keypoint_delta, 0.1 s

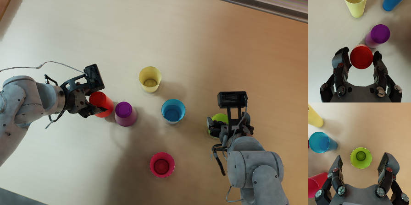R 208 809 198, -3 76 65, 100 0 4, 96. L -170 839 266, 59 77 24, 38 0 -92, 58. Camera 939, 0 96 29, 100 0 0

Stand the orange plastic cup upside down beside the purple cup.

R499519500495502499504502500 L500510500483501539514501463
